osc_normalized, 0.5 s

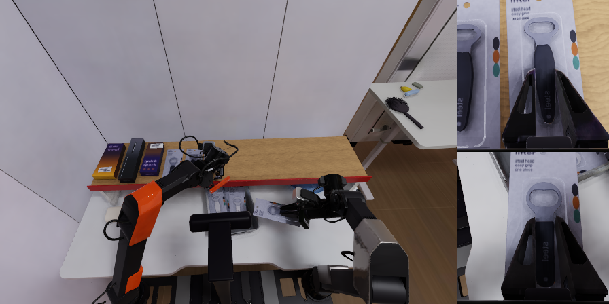R 194 -210 149, 23 79 -58, 95 -30 -4, 18. L 397 38 165, 74 -6 -67, -9 -100 -1, 18. Camera -106 -14 840, 64 -2 -77, -5 -100 -1

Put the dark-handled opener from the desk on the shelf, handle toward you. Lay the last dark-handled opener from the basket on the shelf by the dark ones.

[0.117, 0.164, 0.228, 0.023, -0.006, -0.299, 1.00, 0.001, -0.006, 0.006, -0.017, -0.018, 0.006, 0.32]
